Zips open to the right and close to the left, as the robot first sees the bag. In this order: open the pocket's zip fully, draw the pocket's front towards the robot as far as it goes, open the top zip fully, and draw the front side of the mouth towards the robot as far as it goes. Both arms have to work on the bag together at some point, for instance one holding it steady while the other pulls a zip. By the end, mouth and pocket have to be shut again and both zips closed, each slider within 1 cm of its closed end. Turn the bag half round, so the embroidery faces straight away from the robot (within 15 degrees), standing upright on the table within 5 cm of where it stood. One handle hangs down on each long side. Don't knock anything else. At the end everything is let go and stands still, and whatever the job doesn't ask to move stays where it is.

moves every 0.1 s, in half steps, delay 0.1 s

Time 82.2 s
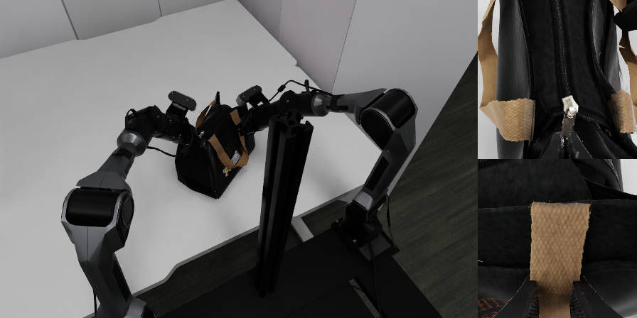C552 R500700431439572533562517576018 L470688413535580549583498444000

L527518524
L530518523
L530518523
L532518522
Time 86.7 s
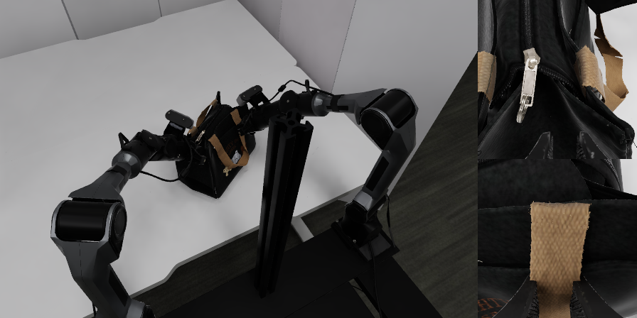C552 R501700431440572533563518576018 L472693404544571554582492443013

L467460517527486498500
L468458522523486501500
L469456524521486502500
L470454527518486503500
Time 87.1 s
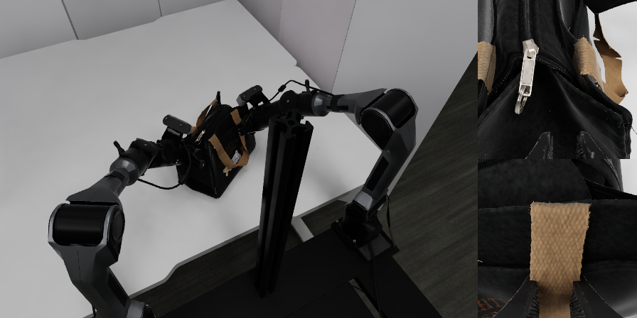C552 R501700431440572533563518576018 L471694403546568557582493443013

L471454525516486502500
L471454525516488502500
L473454526518488503500
L478462522514490501500
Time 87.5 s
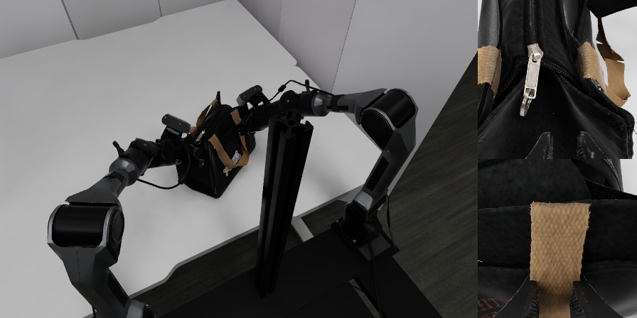C552 R501700431440572533563518576018 L470693404544567559583494445013

L484472517511492500500
L494482510506496500500
L499492504
hold
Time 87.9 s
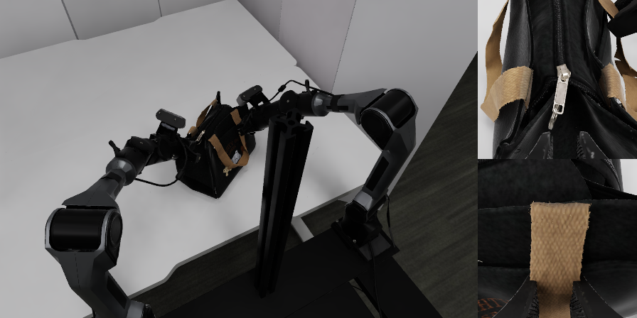C552 R501700431440572533563518576018 L468689406541564565586497448013

hold
hold
L511492515495500502500
L520482530489498506500
L528488539484498509500
